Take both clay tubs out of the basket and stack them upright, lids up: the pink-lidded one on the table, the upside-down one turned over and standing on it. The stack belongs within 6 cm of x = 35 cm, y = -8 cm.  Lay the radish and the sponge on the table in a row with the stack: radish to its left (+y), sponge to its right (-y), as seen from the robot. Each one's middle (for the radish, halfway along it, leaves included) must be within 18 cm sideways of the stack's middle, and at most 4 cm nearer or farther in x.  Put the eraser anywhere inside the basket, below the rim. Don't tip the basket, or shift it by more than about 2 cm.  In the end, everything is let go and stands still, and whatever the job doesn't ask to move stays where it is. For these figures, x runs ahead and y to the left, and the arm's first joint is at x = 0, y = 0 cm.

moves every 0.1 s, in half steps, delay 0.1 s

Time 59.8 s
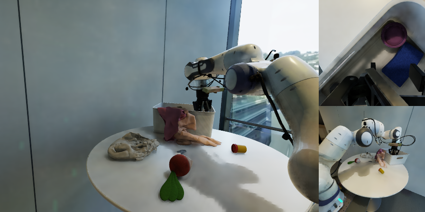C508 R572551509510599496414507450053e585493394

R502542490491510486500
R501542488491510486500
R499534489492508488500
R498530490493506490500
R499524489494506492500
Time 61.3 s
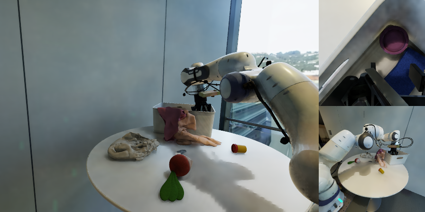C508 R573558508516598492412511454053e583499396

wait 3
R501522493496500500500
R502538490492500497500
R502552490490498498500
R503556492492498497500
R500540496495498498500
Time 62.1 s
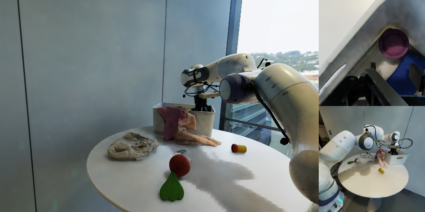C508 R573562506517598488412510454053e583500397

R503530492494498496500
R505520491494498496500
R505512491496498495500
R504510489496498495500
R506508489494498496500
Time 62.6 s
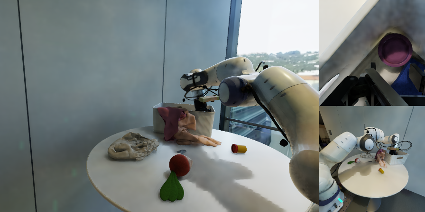C508 R574566505519597485412510454053e582502398

R503508488494498496500
R505508487494498496500
R505508487494498496500
R504506489495498498500
R502504495
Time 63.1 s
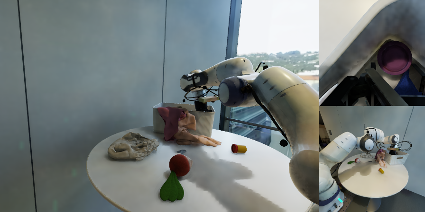C508 R575567502520596481412509454053e582502398

hold
hold
R502504499497496499460
R502504499497496499460
R500504500499496498460
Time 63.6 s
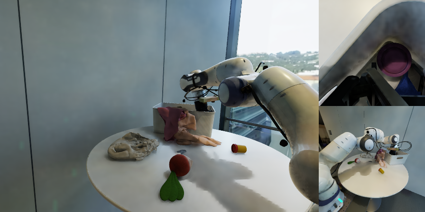C508 R575567501520596480412509454047e582503398

R500504504500498500460
R500504504502498499460
R499504503502498499460
R499504503
R499504503e498502501
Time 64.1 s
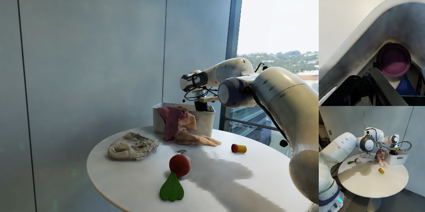C508 R575567501521596480413509452047e582503398

R499504503e498502501
R499504503e498502501
R499504503e498502501
R499504503e498502501
R499504503e501502502
Re501502502
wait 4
R497490503503502503490
R495476509507502506490
R492430521516496506490
R490386527523492507490
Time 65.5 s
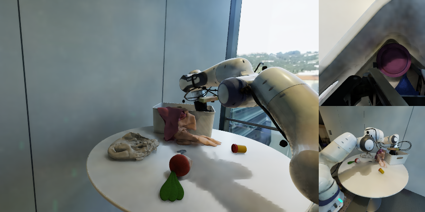C508 R575567504521596484413511452047e582501397

R489346518525490506490
R485320507524488504490
R483316486521488502490
R480320472516488501490
R479338441511488499490
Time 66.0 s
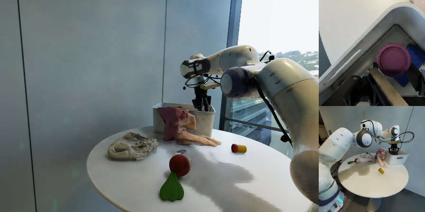C508 R572539509519598502417518448047e582492392

R483354415504490498490
R485396390497492497490
R488432373490494498490
R488462365488494499490
R495480390490496498490
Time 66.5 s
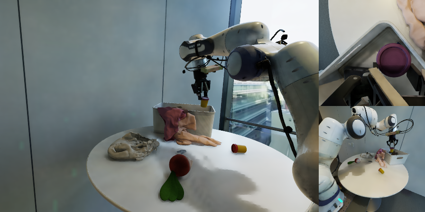C508 R568521497521598505420520443047e582478380

R494496392491498500490
R490506392494498501490
R486514385
R488508402496500502490
R486508398
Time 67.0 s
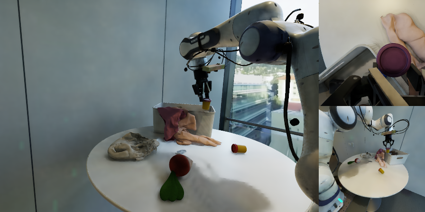C508 R566524482521598501423517439047e584468368

R485510397498502501490
R484516389498502501490
R486510407
R486512407498500501490
R487514405
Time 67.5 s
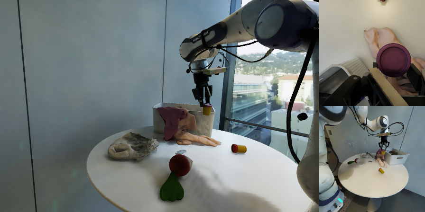C508 R564529468521598497424515437047e588461356

R484518399498500501490
R487510416
R487510414
R486512412500502500490
R484518404
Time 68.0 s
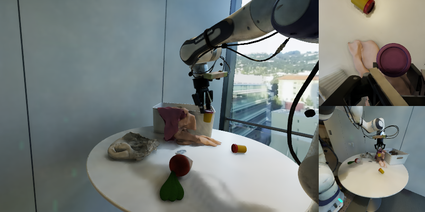C508 R561535454521597494425512435047e591458348

R486510423
R485512421501502502490
R486514416
R484520408501502502490
R484512423
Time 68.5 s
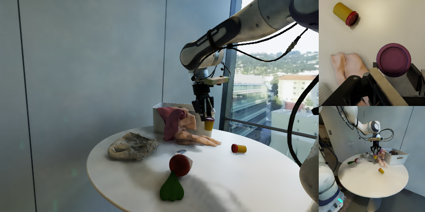C508 R559542441523597491426511434047e594456340

R482514422501504502490
R480516419499504503490
R479522411497504503490
R480512428
R479514426500504504490
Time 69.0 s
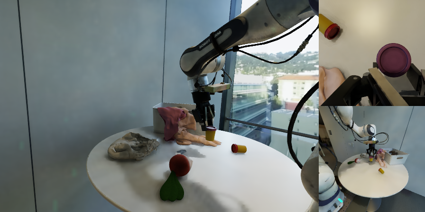C508 R558550427524596487427509432047e596455334

R478518424501504506490
R476524414500504504490
R479514430500504504490
R479518430
R479518435500504504490
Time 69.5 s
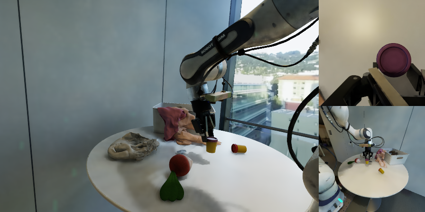C508 R556557415524596485428507431047e598454329

R480518437500504504490
R479514441500504504490
R480506452502504504490
R483504468503506505490
R485502483504506505490
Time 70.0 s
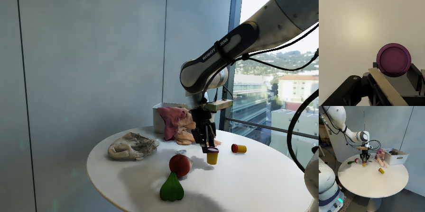C508 R554564406525595482430505429047e599454326

R487500491504508505490
R487498495504508505490
R485498496504508505490
R484498499504508505490
R484500499503508503490
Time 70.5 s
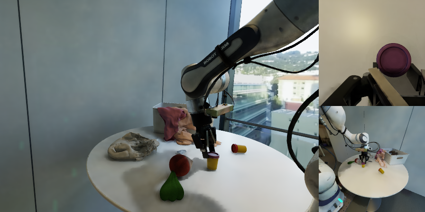C508 R554568405524596483429505429047e599454326

R485498500503506503490
R485498500503506503490
R485498500503506503490
R485498500503506503490
R485498500503506503490
R485498500503506503490
R485498500503506503490
R485498500503506503490
R485498500503506503490
R493498499501504502490
R500498500500500500490
R500498500500500500520
R500498500500500500520
R500498500500500500520
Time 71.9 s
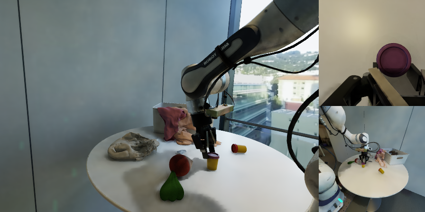C508 R555568405524595483430505429053e599454326

R499494503500500500513
R496488506
R494488507
R494488507
R496488506
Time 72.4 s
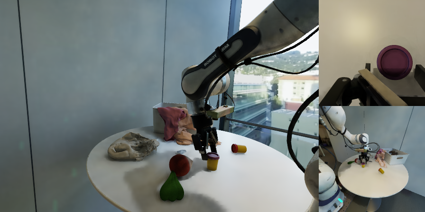C508 R555569404524595483430505429067e599454326

R497490503
R500494500
R501496497
R502498495
R502476495
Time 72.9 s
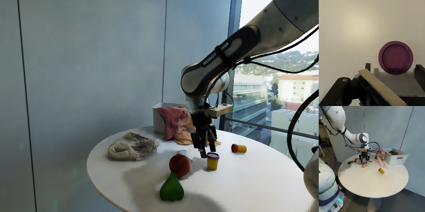C508 R554568406524596484430506429067e599454325

R502452495
R508428536502514504506
R513412576505526506506
R517420594506532508500
R517434598504532509500
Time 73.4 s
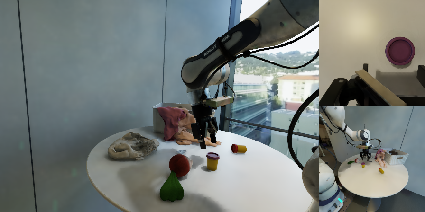C508 R556556413521597485425506434073e599454326

R512454593502532508500
R504476571498524505500
R502482572497524503500
R502480576499524503500
R503474587499528503500
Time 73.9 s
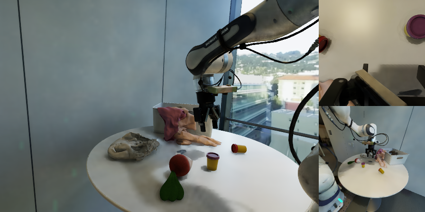C508 R559548428514598486417504445073e598454331

R502480572499524503500
R504480575499524503500
R504482580499524503500
R506478590500526504500
R503484573497522503500
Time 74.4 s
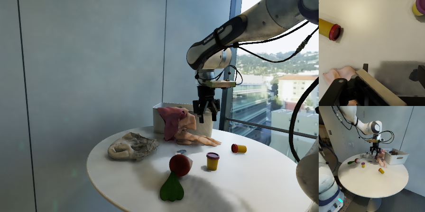C508 R561542442509599487411503455073e595456340

R506486579497524503500
R504486584499524503500
R505484592500526504500
R503488578499522503500
R504490580499524503500
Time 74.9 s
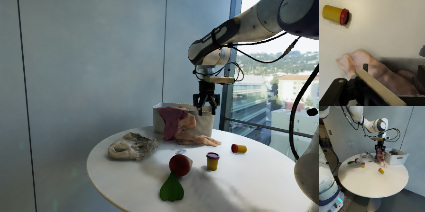C508 R563537456504599488406500465073e593458349

R505490586499526503500
R504488595500528504500
R502492581499522503500
R504496584499522503500
R502498590499524503500
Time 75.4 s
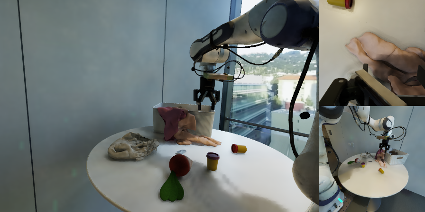C508 R565534469500600490403498476073e590462360

R502498600499528503500
R502502585499524503500
R502510590499524503500
R499516593499524503500
R497518603499526503500
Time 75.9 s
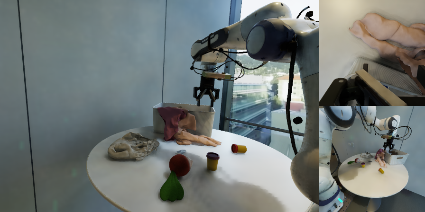C508 R567532484495600492401494488073e589470372

R496518586498522501500
R493534585500522500500
R487548587500524500500
R485560591500526500500
R486552570499522498500
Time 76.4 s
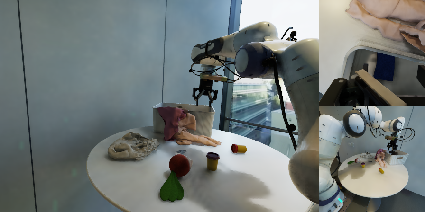C508 R567535498491599494400491500073e588481384

R481568559498518496500
R475580547497516497500
R470588540497516497500
R471578533497514497500
R476576524496510495500
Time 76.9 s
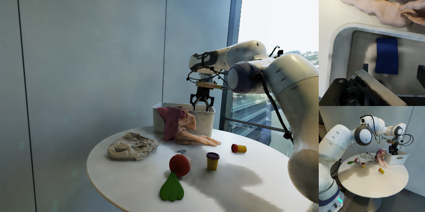C508 R565547506491599493401491508073e587492393

R479568516496508495500
R483562510496506495500
R483556506496506495500
R482548504497504497500
R482542504498504496500
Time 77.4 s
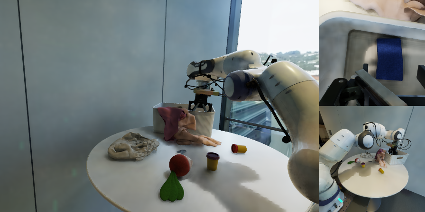C508 R565556507491599490401492509073e586498396

R482538504
R480538505498504496500
R480538505e485520507
R479540503
R480536505
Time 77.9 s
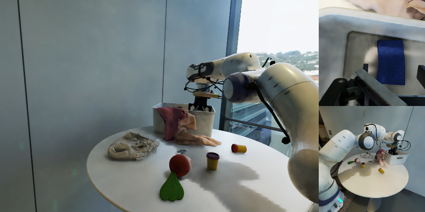C508 R564559507491599488401492509073e586499397

R483530506500504496500e487516506
R482524504500504496500
R483520506500504496500
R483518506500504496500
R484520503500504496500
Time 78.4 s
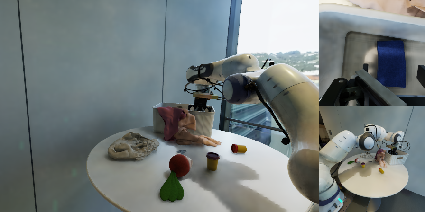C508 R564561507491599488401492510073e586500398

R486518502
R490514502
R497506503
R504500505
R509496505
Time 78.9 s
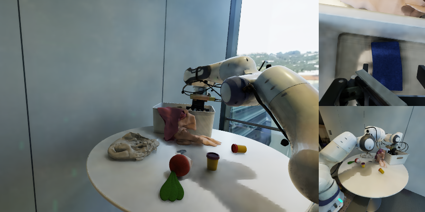C508 R561564507492599488401494511073e584502398

R508496503
R504498500
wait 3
R498524490496498500500
R497546484491496500500
R496546482490496498500
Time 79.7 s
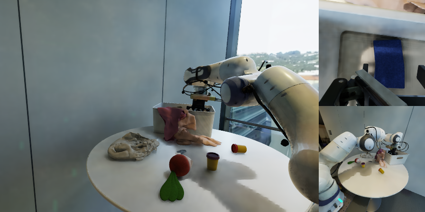C508 R562564507493599487401495512073e584503399

R494550478488494499500
R494544477488494499500
R495536476488494499500
R497528475490492498500
R500518476491494500500
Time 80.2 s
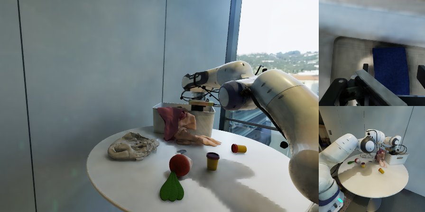C508 R560573505495598483401496511073e583506400

R502514479493494499500
R504512480493494499500
R505516482493494499500
R506518484493496499500
R506520484494496501500
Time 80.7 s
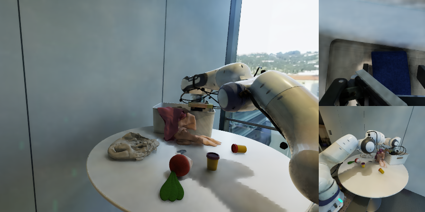C508 R560576504495598481401497510073e583507400

R505516487496496500500
R505510487496496500500
R504504489
R503500492
R503500492
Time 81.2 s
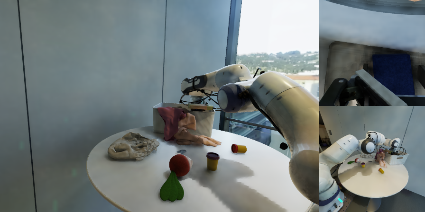C508 R560578504495598480401497510073e583507400

R503500492498496501460
R503500492498496501460
R503500492498498501460
R498500492498498501460
R498504490496500502460
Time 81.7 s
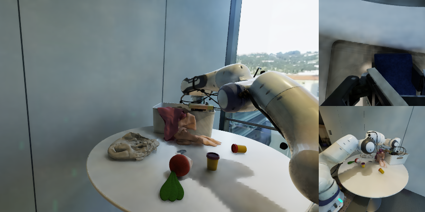C508 R561578504496598480400498508047e583507400

R496504491496500502460
R497504493496500502460
R497504493496500502460
R497504493
R497504493
R497504493
R497504493
R497504493
R497504493
R497504493
R497504493
R497504493
R497504493
R497504493
R497504493
R497492493
R497480493499500503490
R506436508509500505490e510466489
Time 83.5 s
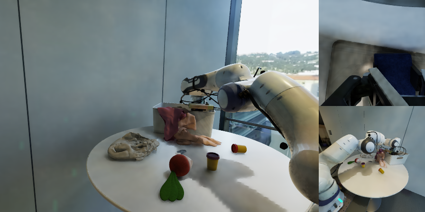C508 R561578503496598480400498508047e583506400

R515392528517500508490
R524350533524498509490
R529324533527494510490e523428469
R529318515526486508490
R528322498521478508490
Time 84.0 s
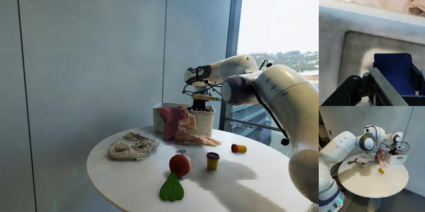C508 R564556508493599491400493504047e585498396

R530336464515468504490
R534350436509462500490
R534394412504460498490
R531430395500462496490
R526460384500462496490
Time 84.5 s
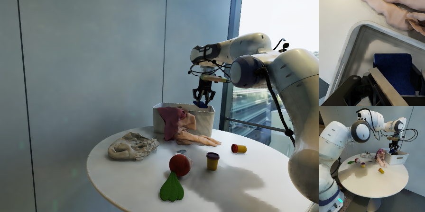C508 R569531500493600497402492481047e588483386

R517480413500472496490
R514494412503474497490
R516502411505474496490
R520506405505472496490
R518500419505478497490
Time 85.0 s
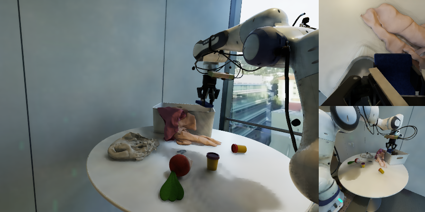C508 R571532484497600493408495462047e590469371

R518502419505476497490
R519506418507476497490
R522512415507472497490
R517508433507478497490
R519510432507478497490
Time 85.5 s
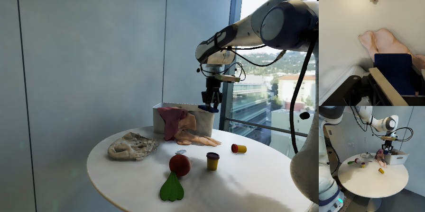C508 R574536468501600491415496447047e593461356

R520516433507478497490
R522522428507474497490
R519514445508480498490
R517518446508480498490
R519520445508478498490
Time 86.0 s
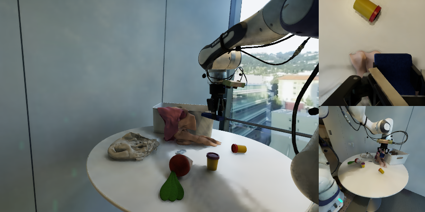C508 R576543454504599489424496435046e596457345

R520528442507474497490
R517518457508480498490
R516520458508480498490
R517522457508478498490
R519530451507476497490
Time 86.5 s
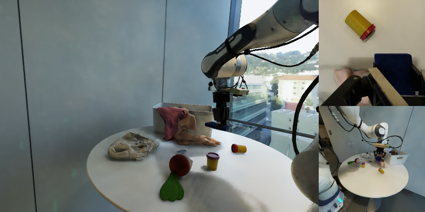C508 R579552441509599488436497424046e598455336

R514520465508480498490
R513522465508480498490
R513524465508478498490
R515532462507474497490
R512520474508480498490
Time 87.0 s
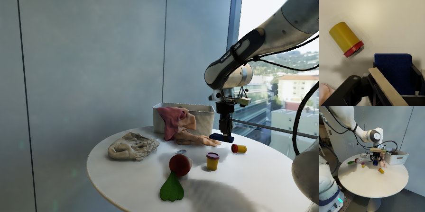C508 R582563429514598487449496414046e601454329

R512524474508478498490
R510522480508478498490
R509522482508478498490
R508518488508482498490
R505508497509486500490
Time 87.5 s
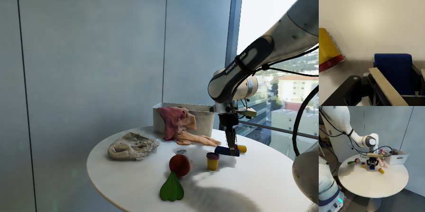C508 R585573419519597487462495407046e602454324

R501502513510492502490
R498498525511496504490
R497494532511500504490
R496494535511502504490
R498492538510504502490
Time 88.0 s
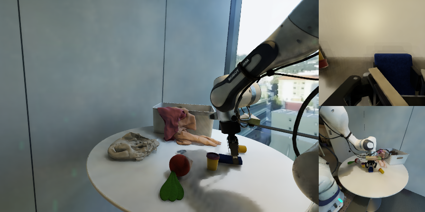C508 R585578416520597488467495406046e602454323

R497494541510504502490
R497498541510504502490
R496500539508504503490
R498500538508506503490
R497498537508506503490
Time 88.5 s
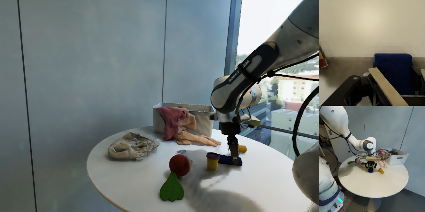C508 R585579416520597489468496405046e602454323

R497498537508506503490
R497498537508506503490
R497498537508506503490
R497498537508506503490
R497498537508506503490
R497498537508506503490
R499498518503502501490
R500498500500500500490
R500498500500500500524
R500498500500502500524
R501498502500504500524
R502498508501504502517
R501494517501506502508
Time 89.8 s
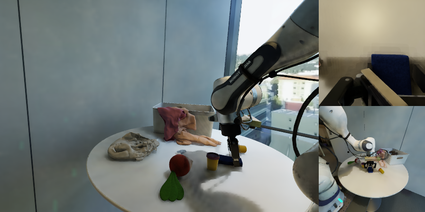C508 R585580413521597489470495405070e603454322

R501490522503506501500
R501490522503506501500
R501490522503506501500
R501490522503506501500
R501490522503506501500
R501490522503506501500
R501490522503506501500
R501466522503506501500
R501442522503506501500
R507426539501496488492
R512410559504486476492
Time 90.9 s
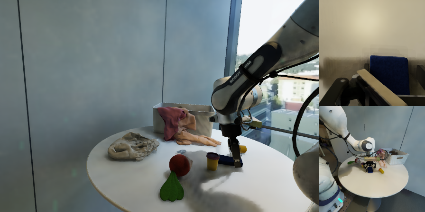C508 R586578412522597487471494405069e602454321

R514406582505478467494
R514408593504476461500
R517420603503476459500
R519432612500476458500
R520444614499478459500
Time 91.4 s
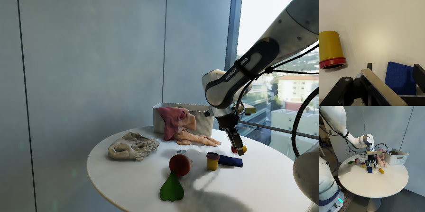C508 R591567421546589495489501401062e600454324

R518452611498480463500
R514458602499484470500
R506464581502492479500
R505464573501496484500
R504464566502496486500
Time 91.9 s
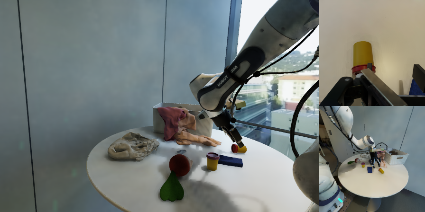C508 R595564432562578501502499400062e596455333

R505462564503496488500
R504464560503498488500
R503466558504498489500
R502466556504500489500
R502468556504500489500
